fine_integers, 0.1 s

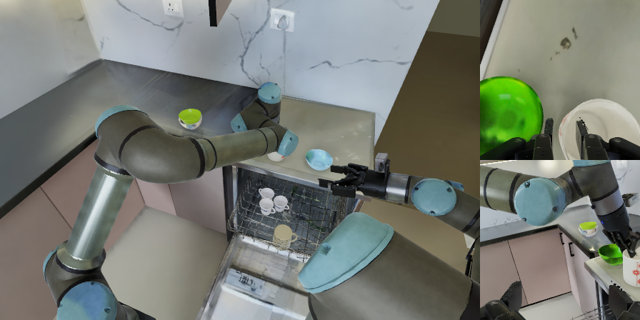R 544 -135 -408, 19 94 -29, 95 -25 -18, 88. L 810 108 -545, 39 3 -92, 17 -99 3, 26. Camera -83 -106 199, 68 26 -69, 36 -93 0
54379,-13486,-40776,-16765,-11218,-10644,8760,81036,10818,-54460,-30662,-2652,-6234,2606

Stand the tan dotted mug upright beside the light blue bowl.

54386,-13474,-40782,-16755,-11228,-10645,8760,80386,10784,-52937,-30659,-2670,-6211,2556
